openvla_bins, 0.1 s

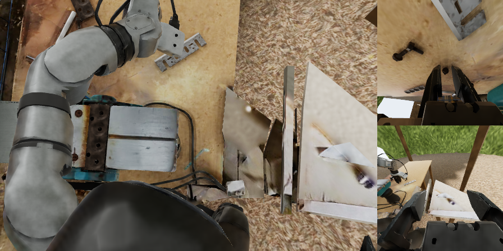R 281 161 511, 4 -91 42, 100 6 3, 80. L -117 -157 784, -25 14 96, -15 97 -17, 21. Camera 761, 0 -16 -99

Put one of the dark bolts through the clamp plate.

128 128 128 128 128 128 255 126 127 128 128 128 127 68
